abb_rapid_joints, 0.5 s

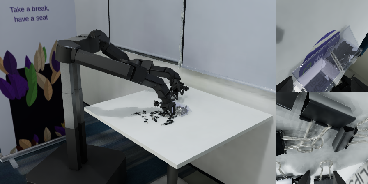R joints -75 -8 115 -38 33 45 -17, 605 30 15, 37 7 -93, 25 95 17, 22. L joints 45 -29 -29 49 113 35 -58, 598 263 58, 40 -72 -56, 62 -24 75, 60. Camera 987 -1670 802, -32 88 -34, 94 34 0
T_ROB_R: MoveAbsJ [-74.7,-7.9,114.7,-37.6,32.5,45.1,-17.1], vmax, fine, tool0;
T_ROB_R: g_MoveTo 22.2;
T_ROB_L: MoveAbsJ [45.0,-29.4,-28.6,49.4,113.1,35.2,-58.1], vmax, fine, tool0;
T_ROB_L: g_MoveTo 60.2;

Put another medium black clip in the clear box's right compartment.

T_ROB_R: MoveAbsJ [-73.4,-8.2,112.0,-36.9,36.3,46.3,-17.4], vmax, fine, tool0;
T_ROB_R: g_MoveTo 2.2;
T_ROB_L: g_MoveTo 60.5;
